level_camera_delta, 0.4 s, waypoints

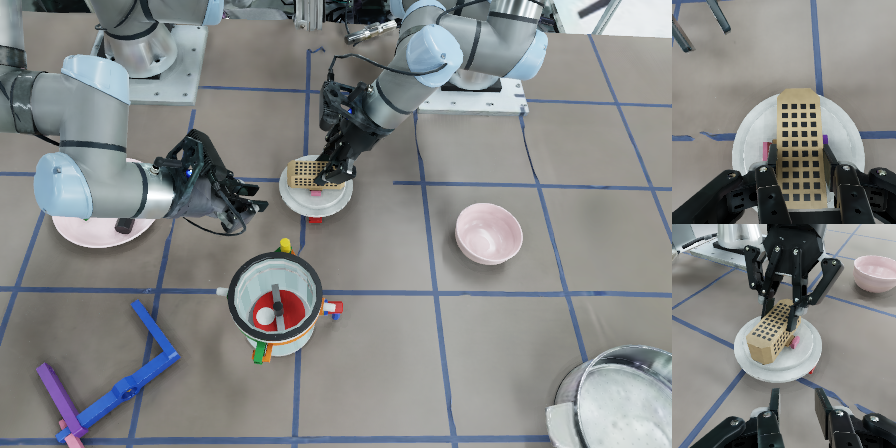R -98 690 446, 67 64 38, 50 -1 -87, 33. L 12 720 529, -50 87 -6, -2 6 100, 39. Camera 801, 5 86 50, 100 -5 0

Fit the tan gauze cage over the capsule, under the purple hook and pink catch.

R500500500500500500499 L500502497508500500462
